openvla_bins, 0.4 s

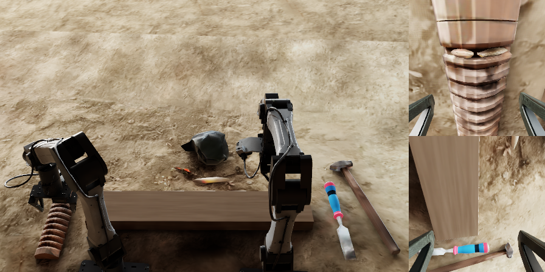R 194 87 1534, 1 65 76, 1 -76 65, 98. L -460 227 1602, -2 75 66, 100 3 -1, 98. Camera 1266, 0 -76 -65

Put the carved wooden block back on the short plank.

128 128 128 128 128 128 255 128 134 133 128 128 128 255
